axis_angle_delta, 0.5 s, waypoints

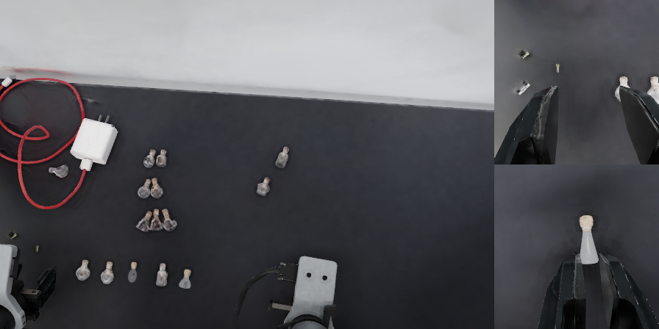R 159 -90 18, 39 -4 -92, -7 -100 1, 13. L 161 286 68, 62 1 -79, 3 -100 1, 45. Camera 135 -12 763, 28 3 -96, 10 -100 0

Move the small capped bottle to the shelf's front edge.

right position: -0.7 0.4 -0.1; rotation: 0.30 0.60 0.74 1.3; gripper: 2.6
left position: 0.0 0.0 0.0; rotation: 0.02 -1.00 -0.03 0.1; gripper: 4.5
